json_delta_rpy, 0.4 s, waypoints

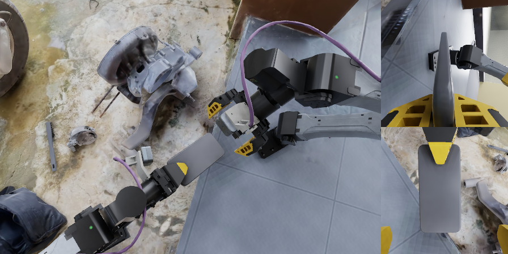R 72 -130 417, -5 74 -67, 99 14 8, 92. L 53 2 351, 17 -89 -41, -1 -42 91, 11. Camera 1 2 976, 21 -11 -97, -48 -88 0

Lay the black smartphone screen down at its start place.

{"right": {"position": {"x": 0.5, "y": 15.6, "z": -20.3}, "rotation": {"roll": -0.4, "pitch": -0.6, "yaw": -0.2}, "grip": 1.00}, "left": {"position": {"x": 0.3, "y": 0.4, "z": 0.4}, "rotation": {"roll": 0.1, "pitch": -0.3, "yaw": -0.4}, "grip": 0.00}}
